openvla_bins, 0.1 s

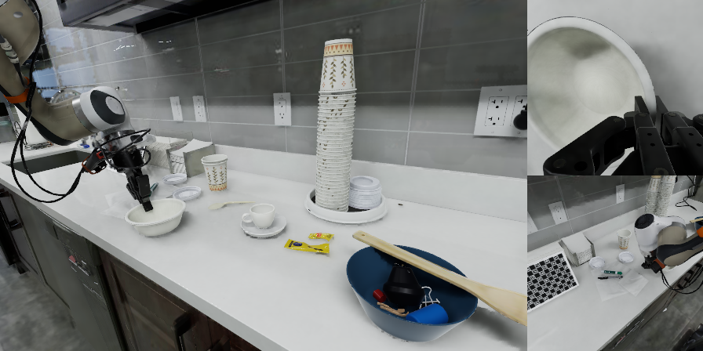R -334 89 774, 35 94 3, -64 21 74, 10. Camera 361, -6 -94 -33

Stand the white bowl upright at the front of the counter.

128 128 128 128 128 128 0
